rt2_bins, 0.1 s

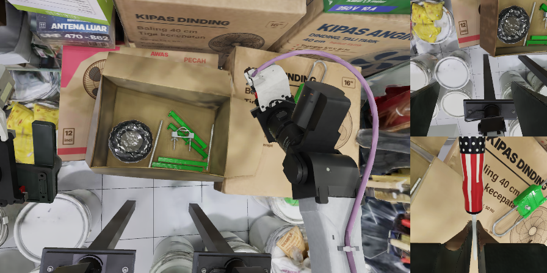R 414 -193 173, 60 7 -80, 52 -79 32, 5. L 274 232 313, 47 1 -88, -2 -100 -3, 87. Camera 292 37 701, 10 -16 -98, 9 -98 17

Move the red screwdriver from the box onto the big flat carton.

0 129 117 128 128 130 119 255 128 128 128 128 128 128 0
